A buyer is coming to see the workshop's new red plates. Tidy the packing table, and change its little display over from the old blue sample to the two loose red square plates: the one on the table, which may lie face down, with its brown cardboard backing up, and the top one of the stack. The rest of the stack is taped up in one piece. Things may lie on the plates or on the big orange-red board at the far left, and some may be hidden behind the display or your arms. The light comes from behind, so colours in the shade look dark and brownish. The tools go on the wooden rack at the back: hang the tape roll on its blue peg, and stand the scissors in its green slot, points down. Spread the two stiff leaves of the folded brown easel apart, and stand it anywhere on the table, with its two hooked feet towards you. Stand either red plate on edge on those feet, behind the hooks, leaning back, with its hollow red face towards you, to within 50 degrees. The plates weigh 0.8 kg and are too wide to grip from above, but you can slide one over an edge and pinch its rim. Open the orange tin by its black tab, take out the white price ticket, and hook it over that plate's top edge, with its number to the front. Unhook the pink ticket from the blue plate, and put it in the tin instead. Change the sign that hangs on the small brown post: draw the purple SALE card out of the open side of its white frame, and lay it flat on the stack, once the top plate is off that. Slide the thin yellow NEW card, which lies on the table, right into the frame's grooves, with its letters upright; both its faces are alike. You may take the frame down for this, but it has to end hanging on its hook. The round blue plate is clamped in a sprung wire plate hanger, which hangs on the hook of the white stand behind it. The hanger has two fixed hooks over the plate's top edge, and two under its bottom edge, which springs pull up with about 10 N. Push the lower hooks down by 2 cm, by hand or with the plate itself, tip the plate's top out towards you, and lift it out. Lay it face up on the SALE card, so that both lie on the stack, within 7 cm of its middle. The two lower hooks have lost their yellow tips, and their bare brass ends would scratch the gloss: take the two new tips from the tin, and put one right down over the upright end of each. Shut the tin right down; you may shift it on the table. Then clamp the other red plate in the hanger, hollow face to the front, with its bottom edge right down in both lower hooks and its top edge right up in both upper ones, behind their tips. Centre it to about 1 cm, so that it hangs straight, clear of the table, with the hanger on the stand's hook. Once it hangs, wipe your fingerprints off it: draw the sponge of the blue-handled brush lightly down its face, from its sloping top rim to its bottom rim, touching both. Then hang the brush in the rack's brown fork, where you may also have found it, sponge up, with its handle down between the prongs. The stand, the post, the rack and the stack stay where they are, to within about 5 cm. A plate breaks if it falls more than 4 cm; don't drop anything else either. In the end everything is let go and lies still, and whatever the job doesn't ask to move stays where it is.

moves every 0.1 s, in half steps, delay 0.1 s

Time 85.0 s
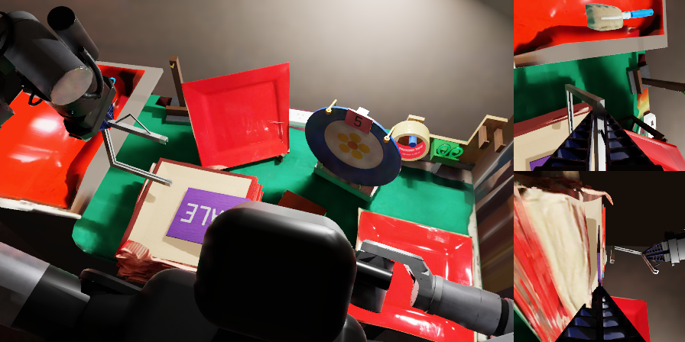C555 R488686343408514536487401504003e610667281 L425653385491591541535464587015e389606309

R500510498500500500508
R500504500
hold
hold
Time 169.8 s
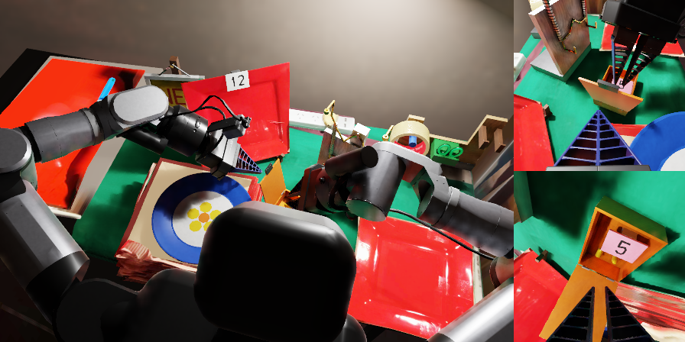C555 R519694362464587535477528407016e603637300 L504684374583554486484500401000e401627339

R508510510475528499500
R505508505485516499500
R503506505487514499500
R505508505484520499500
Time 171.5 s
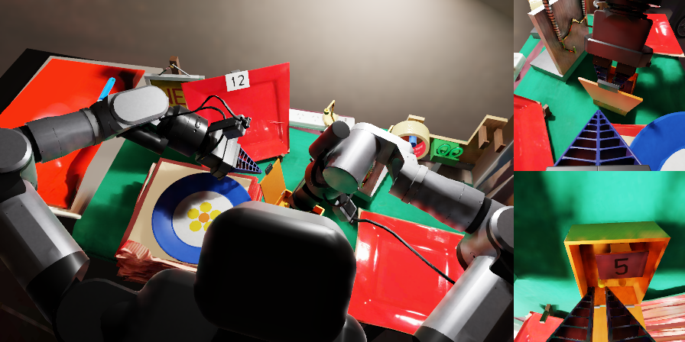C555 R522706366475595518443500417016e593639310 L504684374583554486484500401000e401627339

R496528499
R500520500500502500485
R502510500500502500485
R502504498500500500492
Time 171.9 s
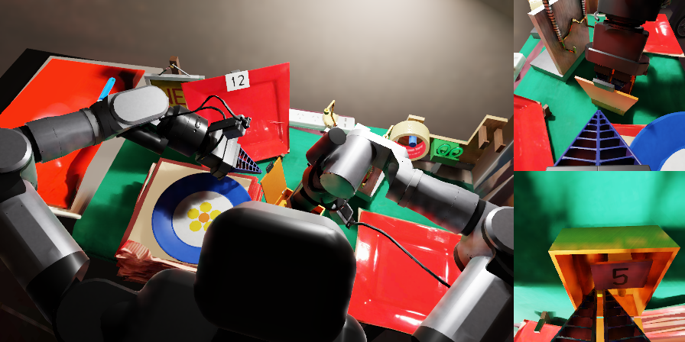C555 R521710367475595518443501418009e593641310 L504684374583554486484500401000e401627339

R502504498498500500492
R502504498498500500492
R502474498
R502444498
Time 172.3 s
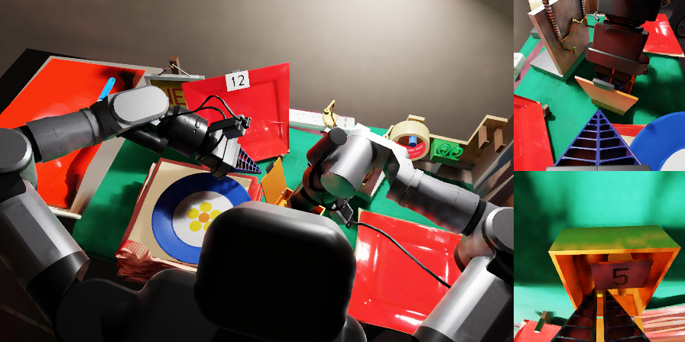C555 R521709366474595517443500418009e593641310 L504684374583554486484500401000e401627339

R509438504508490492492
R520452500513478483492
R525470494514472479492
R526476496516472478492e505490495
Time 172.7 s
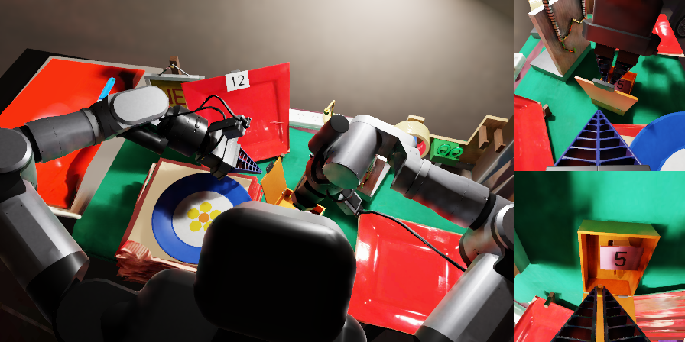C555 R524699366480596520452509413009e593635310 L504684374583554486484500401000e401627339

R530482496516472478492e507494492
R527482494516472480492
R529482494516472480492
R527480492516472478492
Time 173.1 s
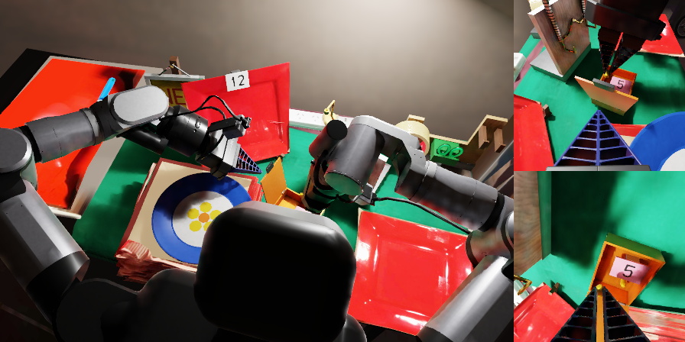C555 R530696365490595529474525407009e595633308 L504684374583554486484500401000e401627339

R527480494518472478492
R527480492518470480492
R529482492516470480492
R527478494518472480492
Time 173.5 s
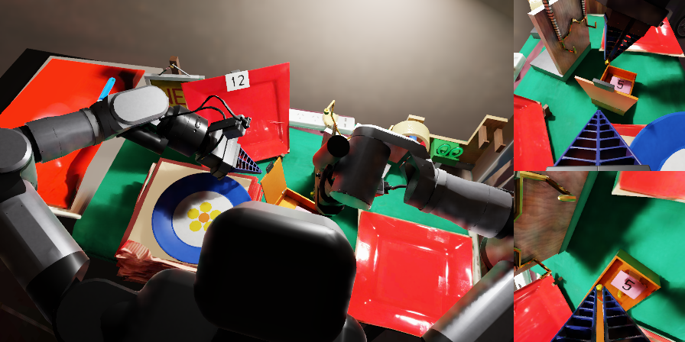C555 R536692364497592539498539408009e598629304 L504684374583554486484500401000e401627339

R526476496519472482492
R525476494519470482492
R526478496518472480492
R526478496518472480492
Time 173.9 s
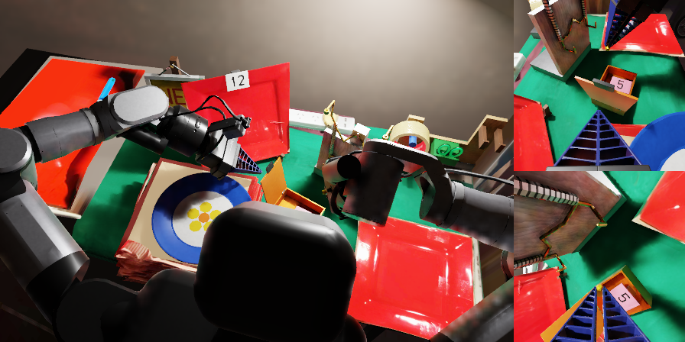C555 R541687364501586551523549416009e602627297 L504684374583554486484500401000e401627339

R525478501518472480492
R527478502518472480492
R525480501518472480492
R525480503518474480492e521506463
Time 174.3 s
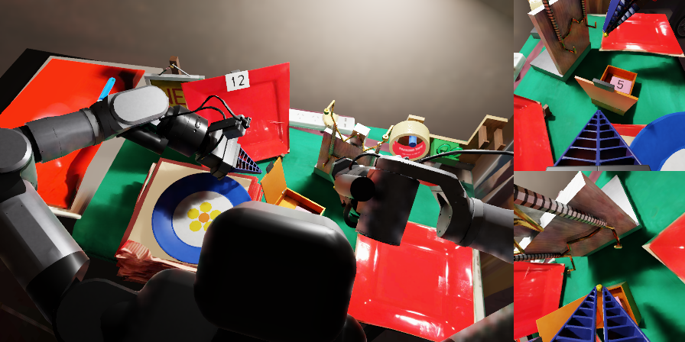C555 R547682364502578562548554431009e606625290 L504684374583554486484500401000e401627339

R523482503518474480492e521508463
R522484506518474480492
R522488506518474480492
R521490504520474479492
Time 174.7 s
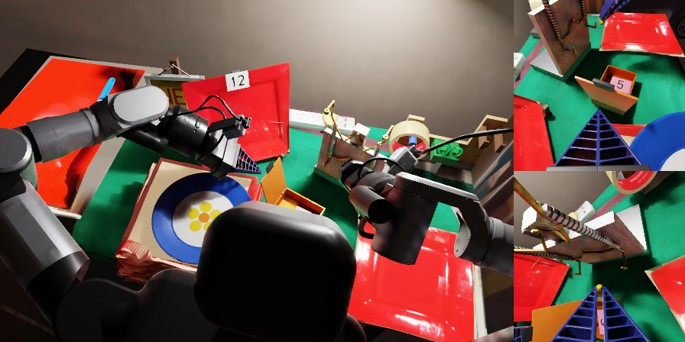C555 R552678365500568573568554450009e610626281 L504684374583554486484500401000e401627339

R521496502518474480492
R516500501516474480492
R516504501516474480492
R514506497516472480492
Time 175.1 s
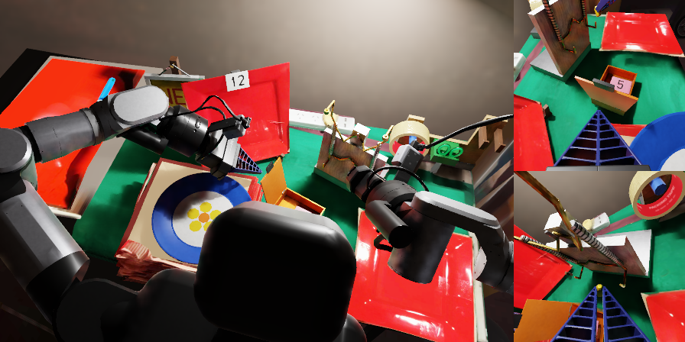C555 R556676367494558582583548472009e613625271 L504684374583554486484500401000e401627339

R513508495516472480492
R513508495516474480492
R511512495514474479492
R507512496513474477492
